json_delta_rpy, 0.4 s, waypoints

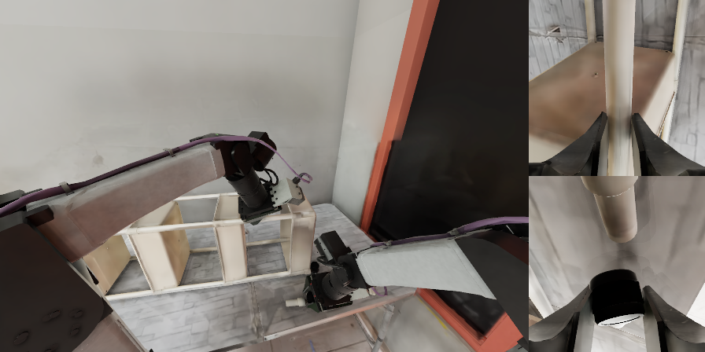R 252 -82 23, 33 17 -93, -90 -23 -37, 31. L 308 73 262, 43 -26 -86, -90 -18 -40, 15. Camera -83 10 557, 92 8 -39, 7 -100 -3

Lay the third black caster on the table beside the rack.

{"right": {"position": {"x": 3.6, "y": 2.3, "z": 0.1}, "rotation": {"roll": 0.3, "pitch": -0.7, "yaw": -0.5}, "grip": 0.00}, "left": {"grip": 0.00}}
